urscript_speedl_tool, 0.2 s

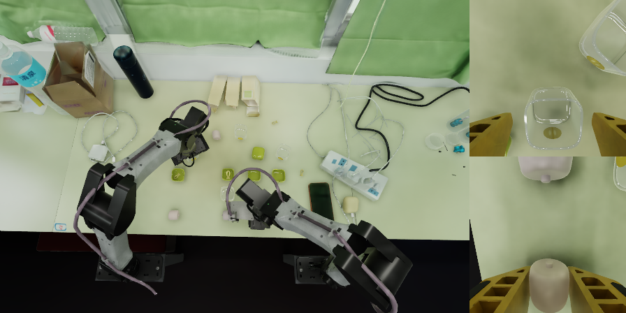R 55 884 94, -18 98 0, 2 0 100, 30. L -169 863 312, -10 98 18, 87 0 49, 71. Camera 903, -1 95 32, 100 1 0

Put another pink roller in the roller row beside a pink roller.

speedl(in_tool([0.000, 0.000, 0.000, 0.00, 0.00, 0.00]), a=5) # right
rq_move(206) # right
speedl(in_tool([0.000, -0.003, -0.004, 0.00, 0.00, 0.00]), a=5) # left
rq_move(61) # left
